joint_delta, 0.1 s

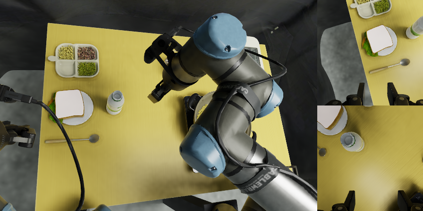R joints -43 -98 -86 -82 91 1, 487 21 312, 6 6 -100, 71 -71 0, 62. L joints -50 -63 -112 -87 79 -307, 375 375 354, 25 -7 -96, -26 -97 0, 35. Camera 292 199 874, 24 -28 -93, -7 -96 27

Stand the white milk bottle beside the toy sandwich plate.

done
